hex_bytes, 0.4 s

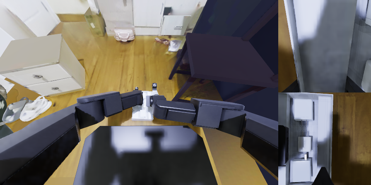R 92 554 255, 0 91 42, 100 0 0, 0. L -28 688 287, -8 100 1, 100 8 -1, 45. Base. Camera 761, 0 86 50, 100 0 0

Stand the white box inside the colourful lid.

800800800800800800FFF8097708C472A7E47D0A86800800800
